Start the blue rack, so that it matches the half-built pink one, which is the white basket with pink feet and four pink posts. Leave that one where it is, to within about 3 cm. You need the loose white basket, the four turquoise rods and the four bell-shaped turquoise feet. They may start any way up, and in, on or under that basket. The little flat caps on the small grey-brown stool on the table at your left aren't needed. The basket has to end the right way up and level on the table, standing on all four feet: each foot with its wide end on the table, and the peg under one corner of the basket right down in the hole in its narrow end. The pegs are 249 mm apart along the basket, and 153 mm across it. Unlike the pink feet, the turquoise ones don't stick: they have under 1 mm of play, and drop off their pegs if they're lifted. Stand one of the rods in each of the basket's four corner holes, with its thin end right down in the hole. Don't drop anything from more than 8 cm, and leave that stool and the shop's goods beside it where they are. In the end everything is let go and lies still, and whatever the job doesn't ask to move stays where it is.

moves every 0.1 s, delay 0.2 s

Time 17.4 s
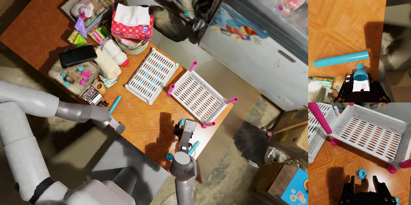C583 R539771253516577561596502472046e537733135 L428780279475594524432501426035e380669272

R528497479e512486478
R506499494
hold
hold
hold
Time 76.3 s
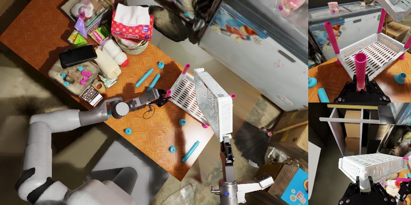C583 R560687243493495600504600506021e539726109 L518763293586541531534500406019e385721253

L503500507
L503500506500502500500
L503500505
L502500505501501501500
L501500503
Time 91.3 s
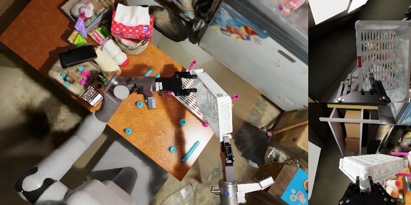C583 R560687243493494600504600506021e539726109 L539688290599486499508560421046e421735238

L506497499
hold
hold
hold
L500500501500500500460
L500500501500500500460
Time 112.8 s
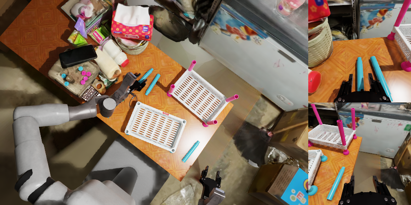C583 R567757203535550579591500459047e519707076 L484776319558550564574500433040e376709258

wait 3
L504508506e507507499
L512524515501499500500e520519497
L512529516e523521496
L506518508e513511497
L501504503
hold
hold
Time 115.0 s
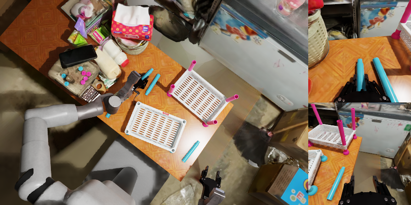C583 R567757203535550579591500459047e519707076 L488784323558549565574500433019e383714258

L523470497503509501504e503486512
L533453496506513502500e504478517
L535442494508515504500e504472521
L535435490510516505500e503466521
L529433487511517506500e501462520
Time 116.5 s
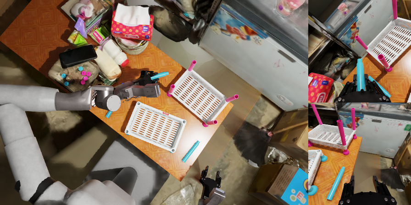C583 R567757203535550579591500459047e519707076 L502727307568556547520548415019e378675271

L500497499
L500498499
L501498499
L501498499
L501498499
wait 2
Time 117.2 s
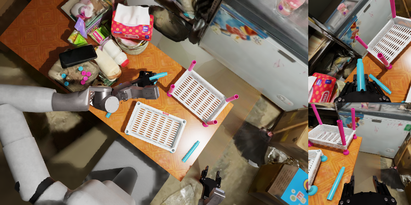C583 R567757203535550579591500459047e519707076 L501725306567557547518550415019e378672271

hold
L503499498501501500500e502500501
L513499493502505500500e507499503
L526499484503511500500e514499506
L536499475504516500500e521498509
L543500467506520501500e528496510
L549503457508524503500e535495511
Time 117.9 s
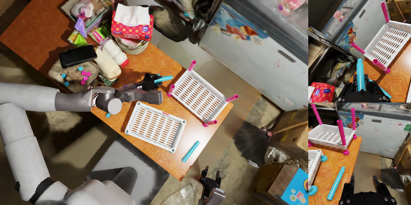C583 R567757203535550579591500459047e519707076 L508724301572555542508553416019e382672273

L550507448510528505500e541493510
L547511441512531507500e545491508
L540518438514533510500e548489505
L533525437517534513500e551488502
L523532441520534515500e552487498
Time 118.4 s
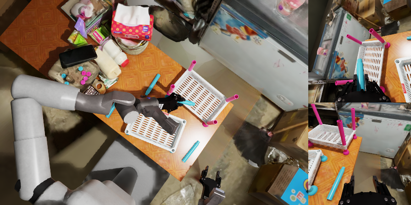C583 R567757203535550579591500459047e519707076 L532727275581557512464566434019e400669277

L513537448522534517500e552486494
L503540461525533519500e550485490
L497538476528530519500e548484486
L494534491530527519500e546485483
L493528504531524518500e542486481
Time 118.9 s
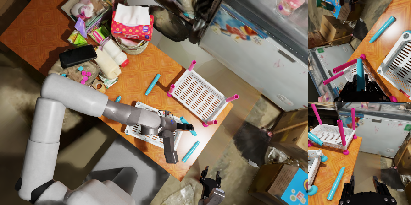C583 R567757203535550579591500459047e519707076 L539745249560579495420561499019e426662275

L495520514530521516500e538487480
L497512519529517515500e533489480
L500504522526514512500e528491481
L502499520522511509500e521493484
L502497518517507506500e515495488
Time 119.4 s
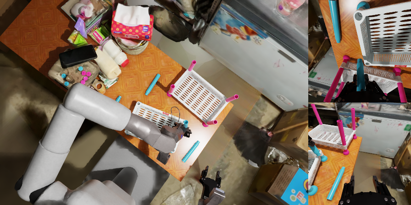C583 R567757203535550579591500459047e519707076 L536756254536590523418519555019e445656266

L502498509509504503500e509497492
L501499504504501502500e504498497
L500499503
hold
hold
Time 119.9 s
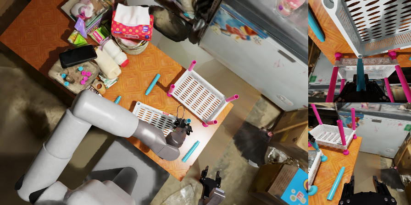C583 R567757203535550579591500459047e519707076 L537755259532587538423500564019e451654262

hold
L500503501e500502501
L499508501e501504500
L498510500e502505500
L499507500e501503500
L500503500
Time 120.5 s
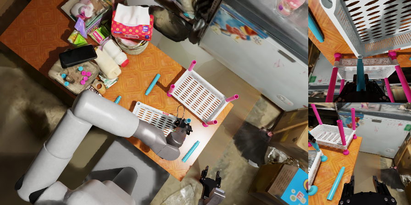C583 R567757203535550579591500459047e519707076 L537756259532587539423500564019e451654262

hold
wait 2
L500502500500500500508
L500504500
L500503499
L499503499e496512506
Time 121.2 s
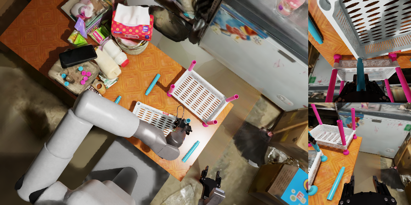C583 R567757203535550579591500459047e519707076 L537758260532587539423500564019e452656262

L500502500e495514507
L498504499
L499503500
L499504501
L500505501e497511504
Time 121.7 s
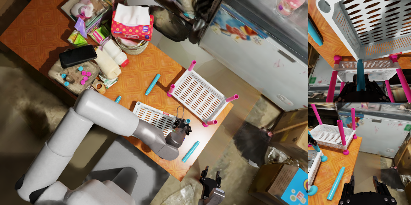C583 R567757203535550579591500459047e519707076 L537759259532587539423500564019e451659263

L500503501e497512505
L499502499
hold
hold
hold
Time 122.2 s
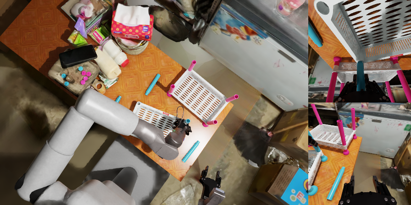C583 R567757203535550579591500459047e519707076 L537761259532587538423500564019e450663264

L499502501
L499504501
L499504501
L500503500
Le498505502
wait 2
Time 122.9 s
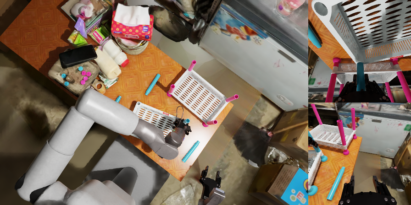C583 R567757203535550579591500459047e519707076 L537762259532587539423499564019e450663264

hold
hold
L499500500500500500528
L499500500500500500528
L499500500500500500519
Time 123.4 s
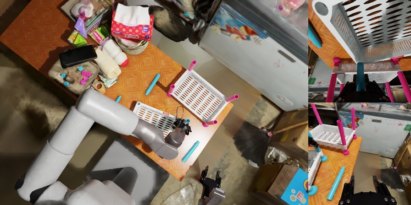C583 R567757203535550579591500459047e519707076 L537762259532587539423500564023e450664265

hold
hold
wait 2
L498485496e497492501
L490453485499499500500e488473504
L484427475e480458504
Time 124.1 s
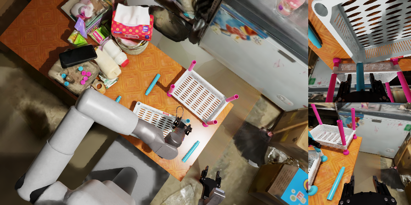C583 R567757203535550579591500459047e519707076 L536761259531587539423499564047e449663265

L486435478501502498500e482463502
L494468490501502498500e491481500
L499492498
hold
hold
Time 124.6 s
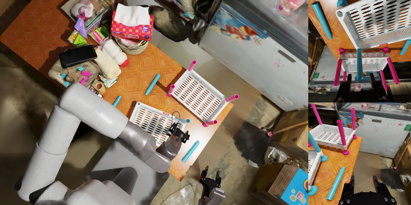C583 R567757203535550579591500459047e519707076 L530739251531587538423500564047e443651266

hold
L499499504e498499501
L493500515502500500500e490500506
L485501530503499499500e479502512
L475503543503498499500e466504517
L465505551504497499500e456506519
L457508553504497499500e448509518
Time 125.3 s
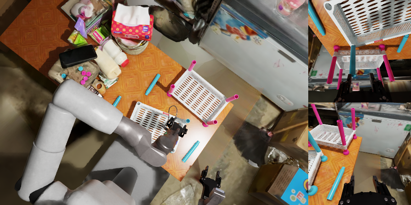C583 R567757203535550579591500459047e519707076 L526738260533585541423499563047e436651269

L449511551503498500500e441511515
L442513546502497500500e436512511
L438514539502497500500e434513505
L438515530502497500500e435515499
L440515521501497500500e438515493
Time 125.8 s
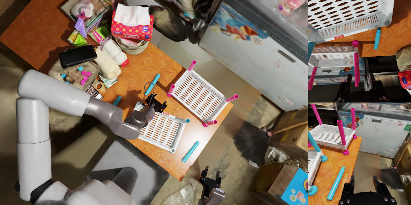C583 R567757203535550579591500459047e519707076 L503742286533581549420496560047e408656276

L445515512e443514488
L452513507499498500500e451513486
L461510502e461512486
L471508499499498500500e471509488
L483505498e484506493
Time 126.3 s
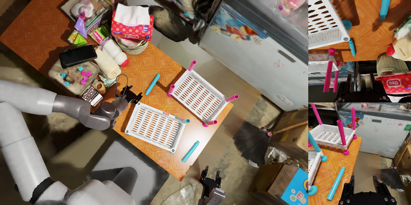C583 R567757203535550579591500459047e519707076 L476747295532579552418496557047e380662272

L493503498e494503497
L499502499
hold
hold
hold
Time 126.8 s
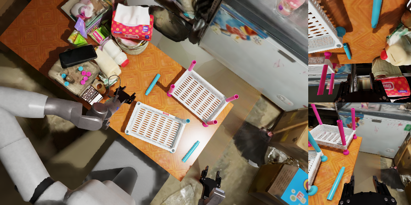C583 R567757203535550579591500459047e519707076 L470749295531580552417496556047e373665268

L497505499e499503500
L488518498501499500500e493509497
L475534493501497499500e486516493
L463548483499496499500e480520488
L456551474498497499500e476519484
L455547467498498499500e475516482
L458539465498498499500e478512482
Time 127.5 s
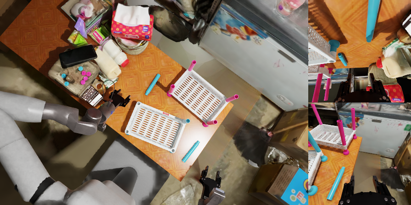C583 R567757203535550579591500459047e519707076 L460762292532577556415497553047e368670265

L466529467498499499500e482507484
L478518477e488503490
L489509489e495501495
L497502497
hold
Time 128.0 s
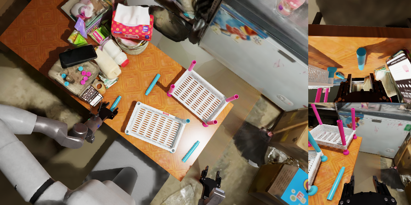C583 R567757203535550579591500459047e519707076 L445776279533577555415499552047e359675259

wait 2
L501510504e506503505
L504528511500499499500e521510517
L505533513e526513519
L502519507e515508510
L500506502
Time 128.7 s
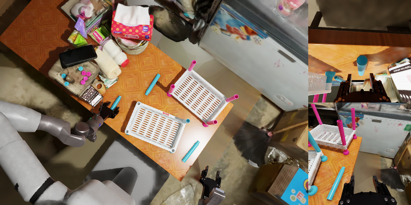C583 R567757203535550579591500459047e519707076 L446782282534576555414501551047e362677261

hold
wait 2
L500501500501500500494
L500500500501500500494
L499501500500500500488
L499500500500500500488e494504495
